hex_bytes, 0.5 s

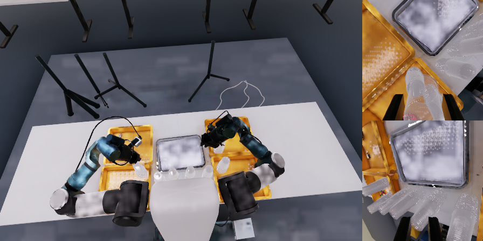R 116 1064 475, -54 84 -4, 84 54 -9, 21. L -286 1031 390, 32 93 18, 76 -14 -63, 47. Camera 1334, -2 85 52, 100 2 0

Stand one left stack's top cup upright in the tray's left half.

8286F58AB9CF82880895C8907F38306638735AE1B1
